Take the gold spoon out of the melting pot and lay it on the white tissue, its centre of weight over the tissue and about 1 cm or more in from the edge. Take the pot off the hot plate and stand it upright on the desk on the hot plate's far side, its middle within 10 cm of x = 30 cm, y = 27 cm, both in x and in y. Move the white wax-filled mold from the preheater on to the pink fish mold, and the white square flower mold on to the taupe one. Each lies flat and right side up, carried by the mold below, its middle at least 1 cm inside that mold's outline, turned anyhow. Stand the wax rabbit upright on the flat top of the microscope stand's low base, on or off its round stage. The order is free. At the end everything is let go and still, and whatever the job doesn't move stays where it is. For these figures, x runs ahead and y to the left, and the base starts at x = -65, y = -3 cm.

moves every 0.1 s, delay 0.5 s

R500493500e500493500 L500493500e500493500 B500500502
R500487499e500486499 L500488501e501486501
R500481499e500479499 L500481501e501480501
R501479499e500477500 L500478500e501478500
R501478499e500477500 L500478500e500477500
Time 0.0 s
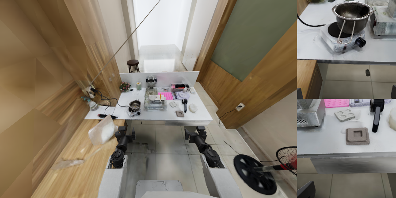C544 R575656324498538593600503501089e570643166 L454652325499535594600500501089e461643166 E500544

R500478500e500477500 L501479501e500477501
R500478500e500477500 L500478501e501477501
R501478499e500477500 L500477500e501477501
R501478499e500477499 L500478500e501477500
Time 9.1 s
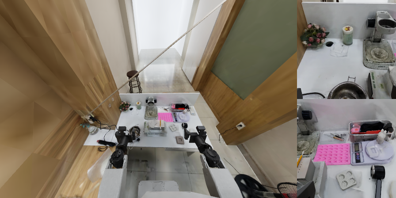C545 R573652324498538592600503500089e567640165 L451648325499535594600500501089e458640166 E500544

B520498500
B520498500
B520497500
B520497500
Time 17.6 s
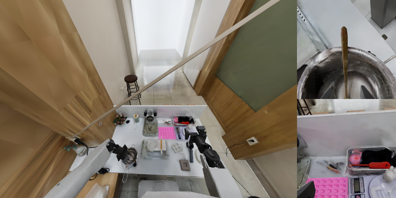C544 R576658325498538592600503501089e570646167 L454711290557580481441524423027e389627205 E500544

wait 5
L503504499
L506510499
L509514498
L512516496
L512514496
L511512497
L509509498
L507508498
L504504499
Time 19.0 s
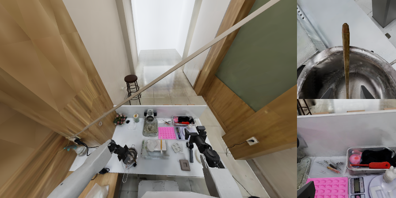C544 R576658325498538592600503501089e570646167 L456716290557580482441524423028e391629206 E500544

L502501499
L500499499500500500473
L500498499500500501473
L500499499500500501487
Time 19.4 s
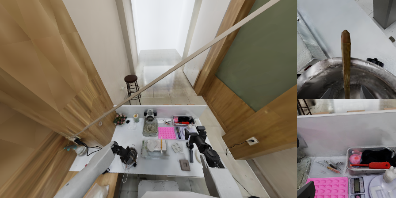C544 R576658325498538592600503501089e570646167 L460720289557580482442524423028e394632206 E500544

L499499499499500500495
L499499499499500500495
L501498500500500500495
hold
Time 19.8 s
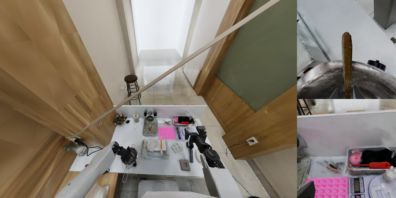C544 R576658325498538592600503501089e570646167 L460721289557580482442524423005e395632206 E500544

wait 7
L501490498
L501481498
L503462497
L500450495
L498443507502500502495
L496443517504500503495
L493467540507499505495
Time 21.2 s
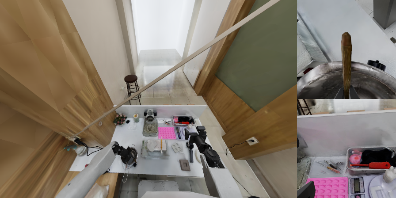C544 R576658325498538592600503501089e570646167 L462718288557580482442524422005e394631205 E500544

L488489560510498506495
L484507572511497507495
L490510569510497506495
L491513568510497506495
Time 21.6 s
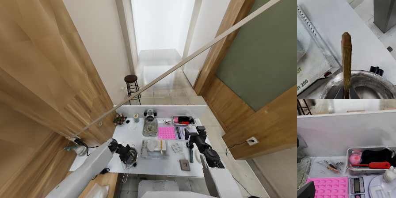C544 R576658325498538592600503501089e570646167 L462699289556581483442523422005e389627206 E500544

L490513569510497505495
L489516568510498505495
L490518567509498506495
L491520565509497506495
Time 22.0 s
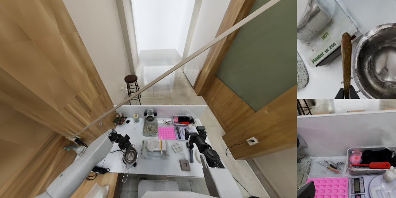C544 R576658325498538592600503501089e570646167 L456700313547588495441527424005e392629217 E500544

L492520566509497505495
L490522564509498505495
L490523564509498506495
L491524561508498506495
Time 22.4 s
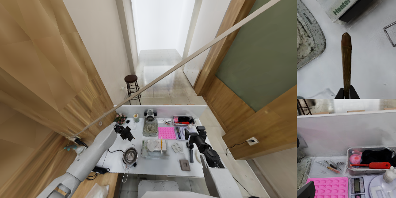C544 R576658325498538592600503501089e570646167 L450708338538592508440531426005e401634232 E500544

L493524558507498505495
L498512537505499502495
L501516521
L502529511502500500495
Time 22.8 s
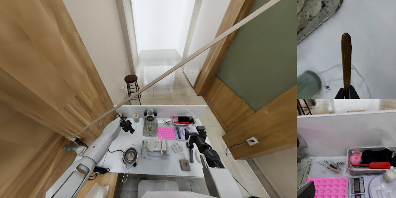C544 R576658325498538592600503501089e570646167 L445720362530593521440535428005e413636248 E500544

L494538502
L503531500
L505519501
L505508505
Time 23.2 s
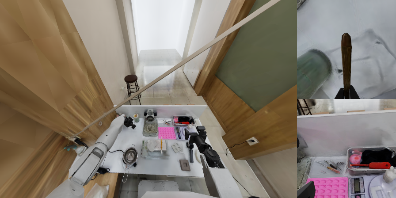C544 R576658325498538592600503500089e570646167 L445727379527592530440540431005e425634263 E500544

L503499506
L501496505
L500498501
hold
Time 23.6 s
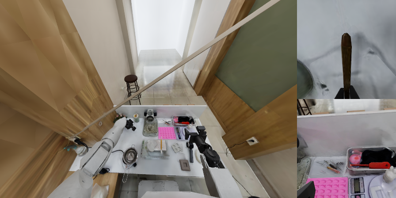C544 R576658325498538592600503501089e570646167 L442743376523593527439536429005e432633270 E500544

hold
hold
hold
hold
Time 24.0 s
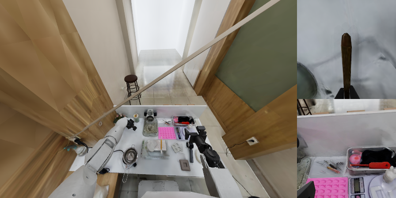C544 R576658325498538592600503501089e570646167 L443742379524593529439538430005e435632273 E500544

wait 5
L500498500500500500522
L500498500500500500522
L500498500500500500518
hold
hold
hold
hold
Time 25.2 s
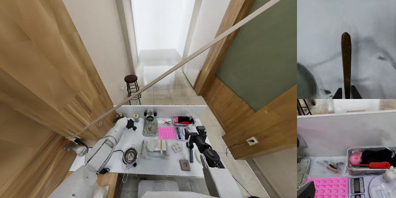C544 R576658325498538592600503501089e570646167 L443743379524593529439537430024e435632273 E500544

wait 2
L498490498
L496482496
L493469492
L484462488
L486464477499496499500
L492475477499495498500
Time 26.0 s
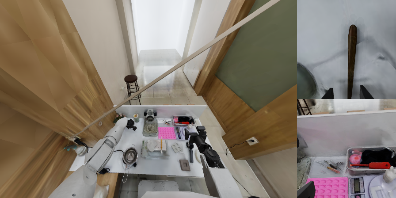C544 R576658325498538592600503501089e570646167 L444742379524593528439537430026e433632270 E500544

L499479470499494497500
L500486474499495498500
L507487468499494495500
L503489470498492496500
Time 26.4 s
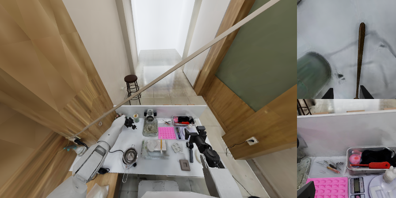C544 R576658325498538592600503501089e570646167 L442727376525593529441538429026e423635260 E500544

L502484464499490495500
L502488466498492497500
L504489459498491496500
L505489466498492496500
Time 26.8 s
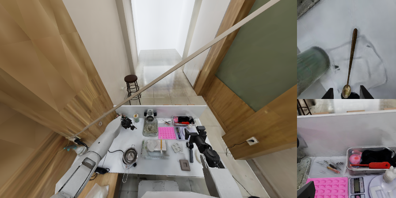C544 R576658325498538592600503500089e570646167 L443720366527592530449540424026e413637247 E500544

L505486462498491495500
L504487466498492496500
L503488461498490495500
L505491465498491495500
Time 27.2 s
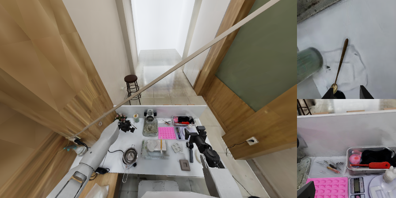C544 R576658325498538592600503501089e570646167 L444714355528590533462542417026e408638234 E500544

L507491459498491495500
L506491464498492496500
L506492460498491495505
L505493465498491495505
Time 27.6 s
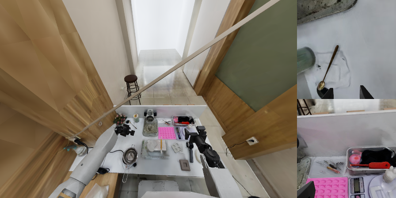C544 R576658325498538592600503501089e570646167 L445708344529589535476543413026e404638220 E500544

L506492461498490495500
L507494463498491495500
L509496458497490494505
L507497463498490495505
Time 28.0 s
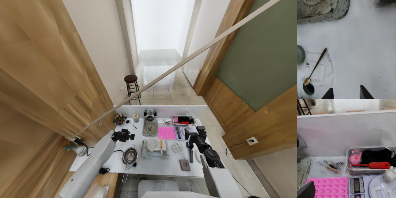C544 R576658325498538592600503501089e570646167 L447704330531588537491542410028e402637206 E500544

L508497459498490494500
L510497462498491494500
L509499458497489494506
L508500463497490494506
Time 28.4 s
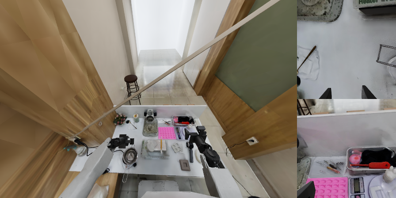C544 R576658325498538592600503501089e570646167 L448700318531586540506540409032e402636192 E500544

L510500459497489493500
L508500463498490495500
L510500449498486493507
L512500436497482490507
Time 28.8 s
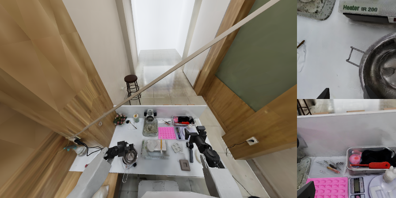C544 R576658325498538592600503501089e570646167 L450699304530585543521538410036e405633177 E500544

L515511442496482490507e543481441
L519524451496483490500e545488454
L519526475497490493500e533500480
L513522497498497497500
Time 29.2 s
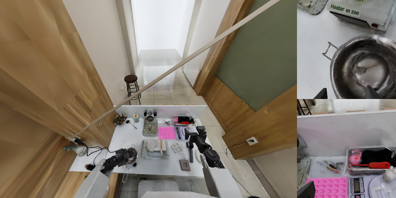C544 R576658325498538592600503501089e570646167 L452698291530583547537535414041e413629161 E500544

L504512513
L500508516
L504509511
L505510507
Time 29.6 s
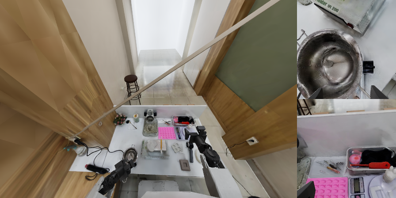C544 R576658325498538592600503501089e570646167 L459705274530582549557526422047e423626148 E500544

L502505504
L501500503
L501498501
L501498501
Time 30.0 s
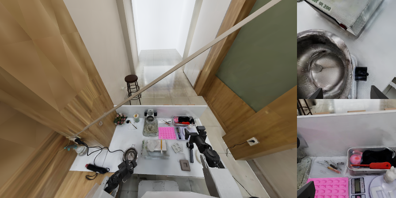C544 R576658325498538592600503501089e570646167 L460710279530581550556527422047e427629150 E500544

hold
hold
L501498501
hold
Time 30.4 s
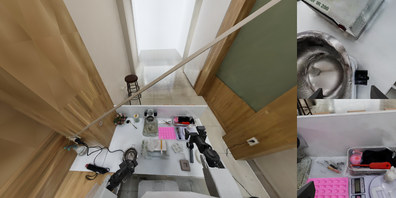C544 R576658325498538592600503501089e570646167 L460711280530581550556527422047e427631152 E500544

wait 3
L501505503500501501500
L503511505500502501500
L504514508500503501500
L503515510
L503514510
L503512509
L504509507
L503507506
L501504504
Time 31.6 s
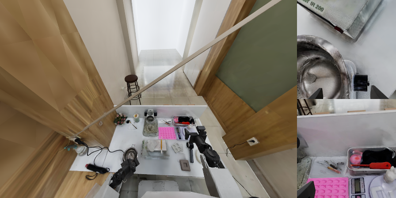C544 R576658325498538592600503501089e570646167 L462717282531582549554528420047e428634155 E500544

hold
L500499500500501500460
L500499499500501500460
L499499499499501500467
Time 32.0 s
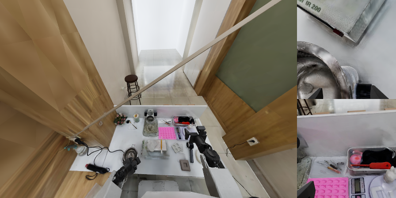C544 R576658325498538592600503501089e570646167 L463721285530582549554528420047e429636158 E500544

L499499499499500500488
L500499500500500500488
L500499499500500500488
hold
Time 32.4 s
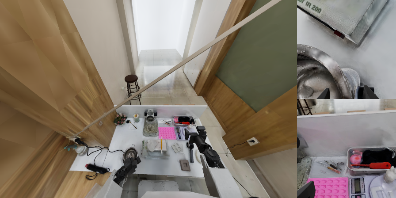C544 R576658325498538592600503501089e570646167 L464722286531581549553528420013e430637159 E500544

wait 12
L500491500
L500483500
L495474509
L488466522
L477472542
L471479558502499500490
L469489565
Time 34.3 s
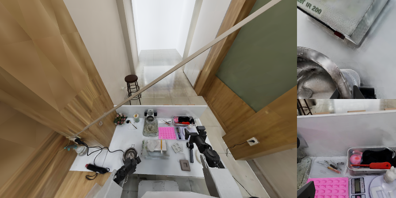C544 R576658325498538592600503501089e570646167 L464721285531582548554527420013e429637160 E500544

L467497564
L468505561502499501490
L470509560
L473515556
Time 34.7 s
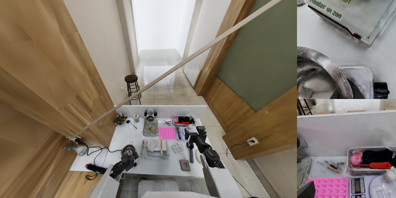C544 R576658325498538592600503501089e570646167 L458712296532582547553525419013e425639167 E500544

L475519552
L485526533
L494529517
L500529505
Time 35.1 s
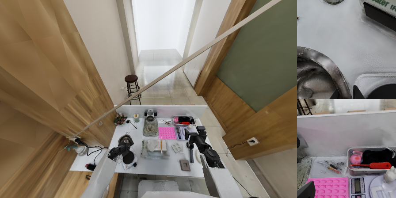C544 R576658325498538592600503501089e570646167 L445716318530582549555527421013e422645186 E500544

L506527500
L504517502
L500508505
L500501505
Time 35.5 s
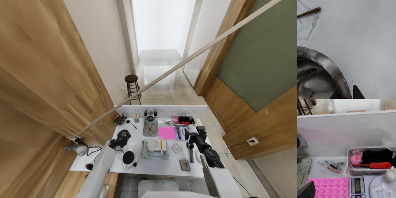C544 R576658325498538592600503500089e570646167 L436726332529582549555528421013e423648201 E500544

L500498504
L501497502
L501497501
L501497501
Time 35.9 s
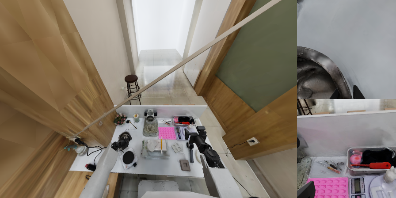C544 R576658325498538592600503501089e570646167 L438736331530582548554527421013e425649204 E500544

L501498501
hold
hold
L500498501
hold
hold
L500498500
L500498500
hold
L500499500500499500536
L500499500500499500536
L500499499500499500529
L500499499500500500509
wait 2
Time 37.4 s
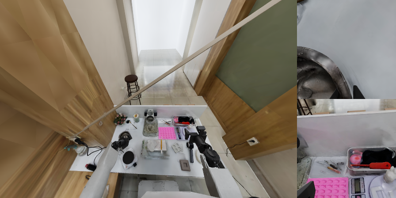C544 R576658325498538592600503501089e570646167 L438736332530582549555528421019e426649204 E500544

hold
hold
hold
L497491496
